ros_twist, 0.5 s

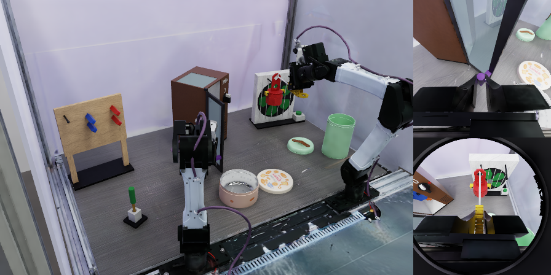R 374 -306 284, 88 -16 -45, -18 -98 0, 19. L 343 67 110, 65 -74 -20, -75 -66 1, 16. Camera -624 606 853, 75 -40 -52, -47 -88 0

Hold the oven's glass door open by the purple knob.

right_twist: {linear: {x: 0.003, y: -0.001, z: 0.000}, angular: {x: 0.00, y: 0.00, z: 0.00}}
right_gripper: {position: 0.000}
left_twist: {linear: {x: 0.000, y: 0.000, z: 0.000}, angular: {x: 0.00, y: 0.00, z: 0.00}}
left_gripper: {position: 0.000}
